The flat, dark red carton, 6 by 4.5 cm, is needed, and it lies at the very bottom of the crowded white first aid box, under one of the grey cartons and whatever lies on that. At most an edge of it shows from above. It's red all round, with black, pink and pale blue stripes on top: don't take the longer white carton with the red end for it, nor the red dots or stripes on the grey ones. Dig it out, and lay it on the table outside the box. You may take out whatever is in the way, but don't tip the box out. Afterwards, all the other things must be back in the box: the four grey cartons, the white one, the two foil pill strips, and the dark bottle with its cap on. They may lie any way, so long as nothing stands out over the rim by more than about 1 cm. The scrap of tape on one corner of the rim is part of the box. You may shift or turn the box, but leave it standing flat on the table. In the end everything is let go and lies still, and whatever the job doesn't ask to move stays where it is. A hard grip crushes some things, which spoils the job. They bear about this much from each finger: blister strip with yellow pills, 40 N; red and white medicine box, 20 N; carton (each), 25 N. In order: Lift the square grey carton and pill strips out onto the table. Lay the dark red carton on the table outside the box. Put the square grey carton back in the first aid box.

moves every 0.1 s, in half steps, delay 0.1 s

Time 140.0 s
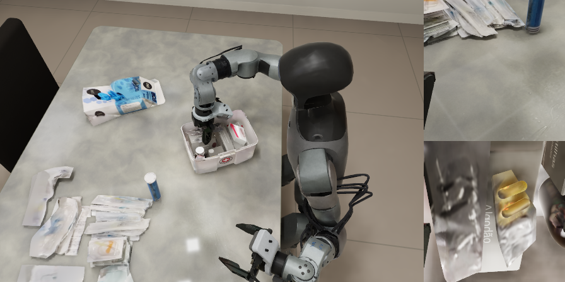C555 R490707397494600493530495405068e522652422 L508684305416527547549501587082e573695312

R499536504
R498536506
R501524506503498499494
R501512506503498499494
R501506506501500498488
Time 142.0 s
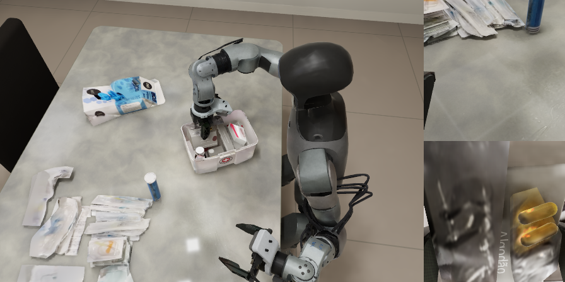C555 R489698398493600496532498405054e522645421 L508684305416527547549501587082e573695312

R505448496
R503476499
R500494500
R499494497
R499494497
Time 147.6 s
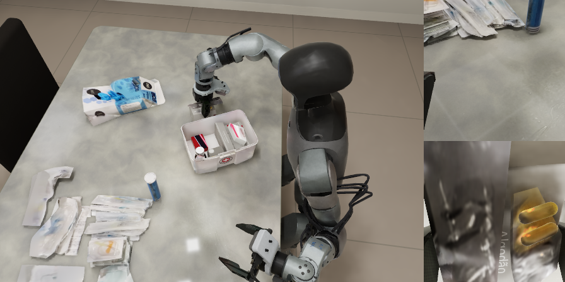C555 R489715429495600492531494405054e527645430 L508684305416527547549501587082e573695312

R502526508503500499518
R500514507502500501518
R502506508503500499512
R504506508
R507506507
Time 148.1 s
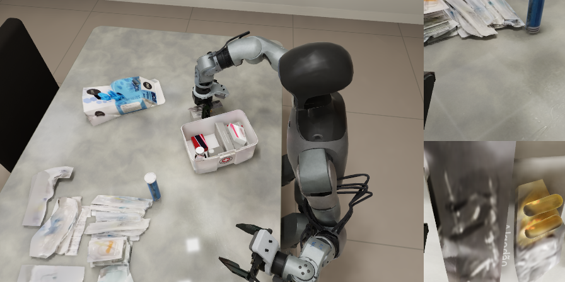C555 R489718429494599492531494405071e527648430 L508684305416527547549501587082e573695312

R506506509
R507506507
R504482508
R502458504
R503422502503506499500
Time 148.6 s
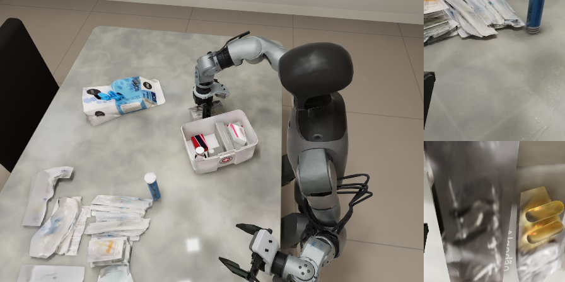C555 R489717430494600493531495405071e527647430 L508684305416527547549501587082e573695312

R506404494501514498500
R509406487501526496500
R510418481502534494500
R510426481502538494500
R510424478502540494500e495460468
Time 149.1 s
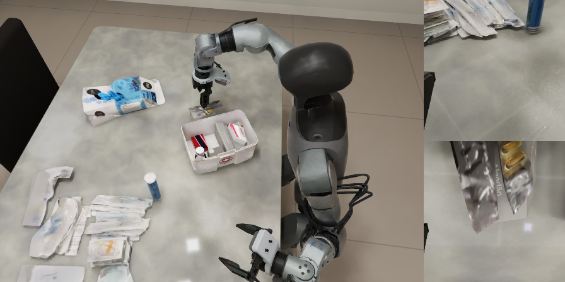C555 R490696429495600498512499401071e528636428 L508684305416527547549501587082e573695312

R508450481501526496500e496470473
R507480490499514497500
R506500499
hold
hold
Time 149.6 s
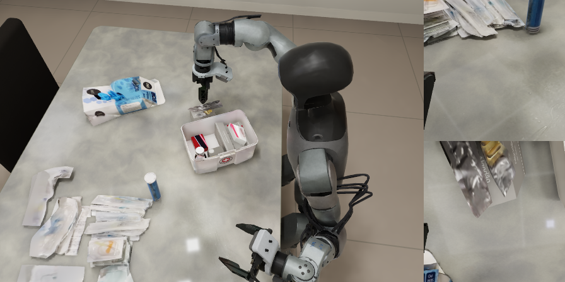C555 R491690427496600499501499400071e528632425 L508684305416527547549501587082e573695312

hold
hold
R497498498e500500500
R493500493498498503500e500500500
R487502484496496507500e500500500
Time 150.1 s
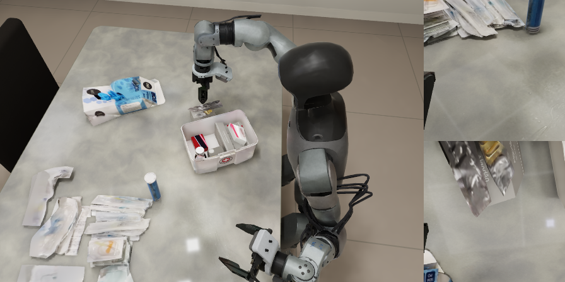C555 R490690426496600499501499400071e528632425 L508684305416527547549501587082e573695312

R478504476493496510500e500500500
R472504467491498513500e500500500
R465502458488500518500e500500500
R461502450487502520500e501500503
R458498444484504521500e500502500
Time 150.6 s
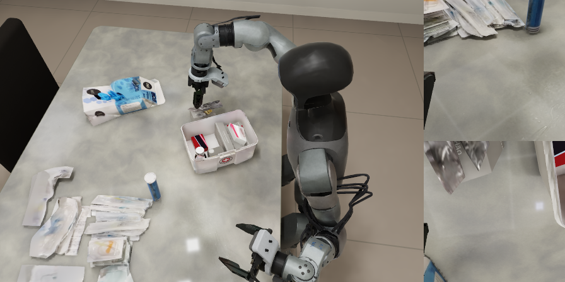C555 R484691420486599493503493400071e527632425 L508684305416527547549501587082e573695312

R456494440481510521500e498502499
R457492438478514522500e500502500
R459492439476522518500e499504502
R463490444476528515500e497504501
R466488449476536511500e498504499
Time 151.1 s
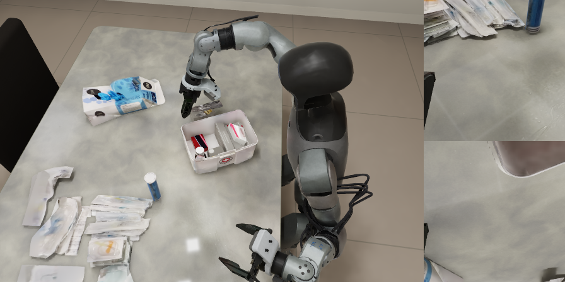C555 R476689409471594485495482402071e527632425 L508684305416527547549501587082e573695312

R475490455476540503500e498502499
R483494465476546496500e498504499
R494498470476548489500e498504499
R504504476478550483500e499504502
R515510481480550475500e499504502
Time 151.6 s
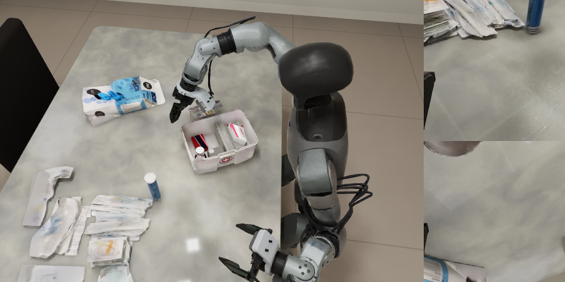C555 R472688402466592482465470412071e527633424 L508684305416527547549501587082e573695312

R525516483482550469500e498504499
R535516483481548463500e500502500
R543518485483544460500e500502500
R550518485484540458500e500502500
R552516484486536460500e500502500
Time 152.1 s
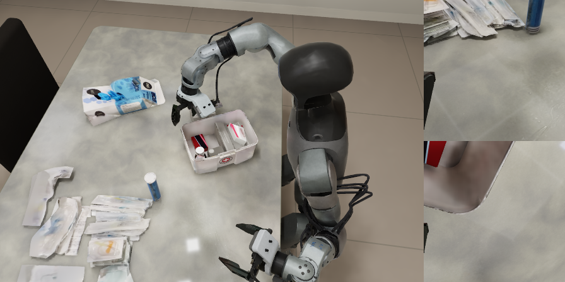C555 R478691399482597482430475433071e527633424 L508684305416527547549501587082e573695312

R552514484488532461500e499502502
R548508486490528465500e499502502
R542506487492522468500e499502502
R534504489492516476500e499502502
R521502490494510484500e500502500
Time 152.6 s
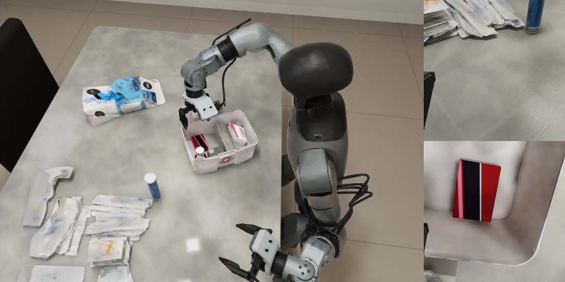C555 R488693397504597478412493452071e527633424 L508684305416527547549501587082e573695312

R511502491496504492500e500502500
R503500495
R503500495
R503500495
R502500494
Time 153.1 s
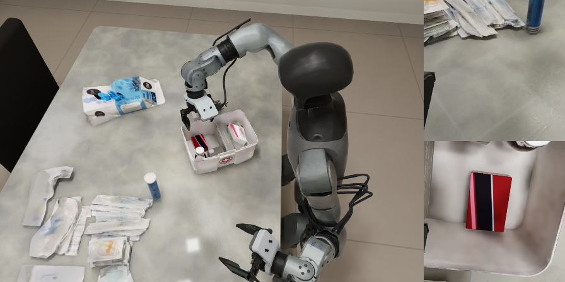C555 R489693396507597477411495454071e527633424 L508684305416527547549501587082e573695312

R499498497
hold
hold
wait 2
R500510500500502500494
R498520499500504500494
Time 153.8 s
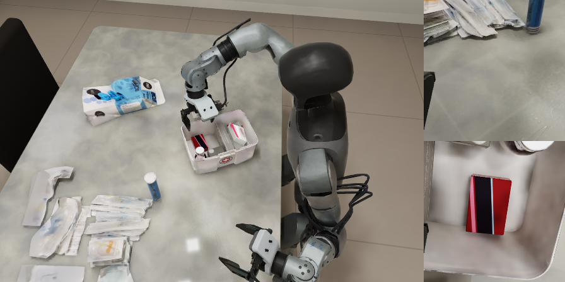C555 R490693396507597476411495454069e526634424 L508684305416527547549501587082e573695312

R497526501502506501488
R497528501504506501491
R498530503504506501495
R498532503506504502500
R498530503506504502500
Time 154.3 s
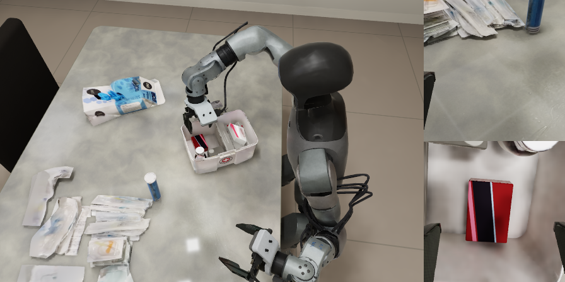C555 R489699395506597476409495459057e525636424 L508684305416527547549501587082e573695312

R496530502506504502500
R498530503503504502500
R497530505503506502500
R497528505505506503500
R497530505506504502500
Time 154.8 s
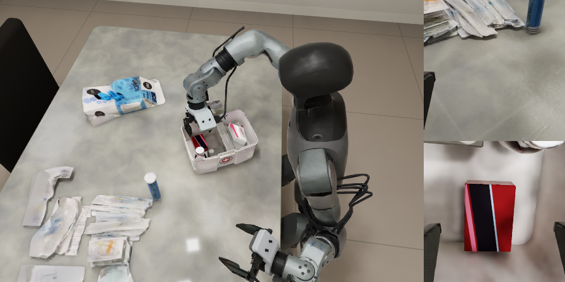C555 R489705395504597477407495463057e524638423 L508684305416527547549501587082e573695312

R498530503506504502500
R497530505
R496528507
R497528505
R497528505
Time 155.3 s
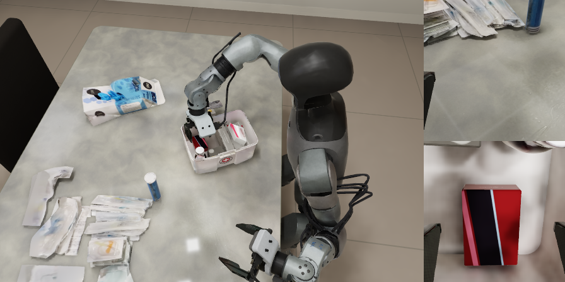C555 R489711395504598479406496465057e523641422 L508684305416527547549501587082e573695312

R498528503
R497528505
R497528505
R497528505
R497526505
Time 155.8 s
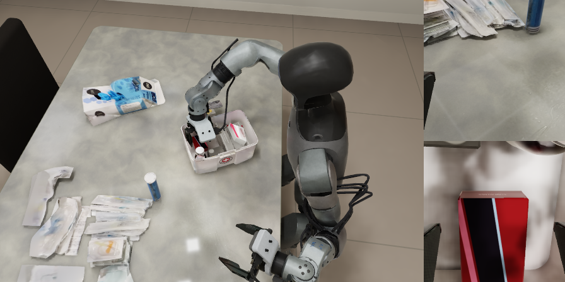C555 R489717395504598479406496465057e522645421 L508684305416527547549501587082e573695312

R497526505
R498528503
R498528503
R498528503
R497518505503498502494
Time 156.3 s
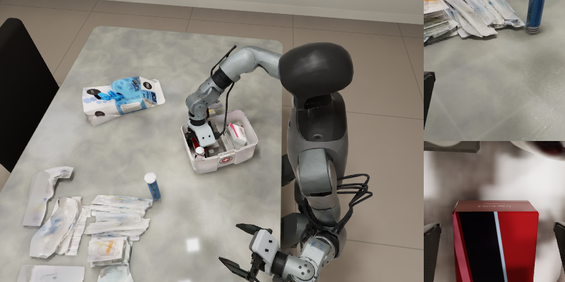C555 R489723395504598479406496465057e521649420 L508684305416527547549501587082e573695312

R498508506503498502494
R498502506503498502488
R499502504503498499488
R499502504503498499488
R499502504502498501488
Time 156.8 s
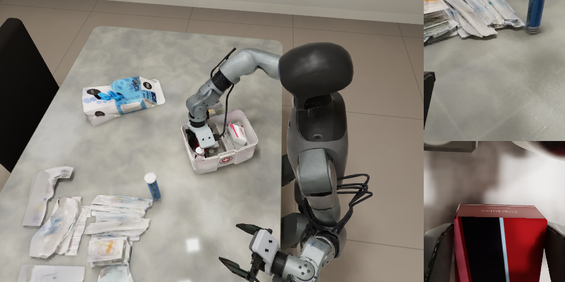C555 R488724395502598479406495465042e521651420 L508684305416527547549501587082e573695312

R502502504502498501488
R502502504503500499488
R502502504503500499494
R501500503503500499494
R502480501500500500494
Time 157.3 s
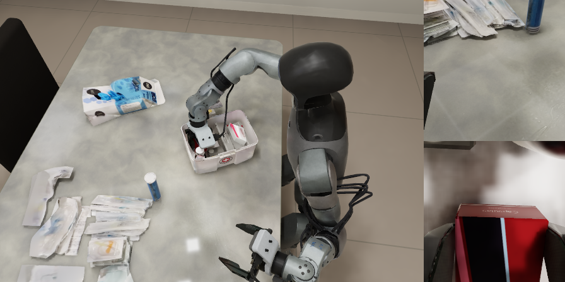C555 R488724395502598479407495464041e521649420 L508684305416527547549501587082e573695312

R500460500500500500504
R499428497
R500406493
R504396491
R507394490
